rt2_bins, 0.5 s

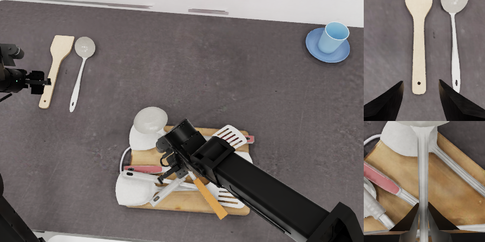R 291 14 71, 27 27 -93, 67 -75 -2, 11. L 462 446 104, 47 -3 -88, 1 -100 4, 47. Camera 35 1 854, 43 2 -90, 9 -100 2

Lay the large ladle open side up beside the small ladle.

0 136 127 165 150 134 116 255 151 83 129 93 97 143 136
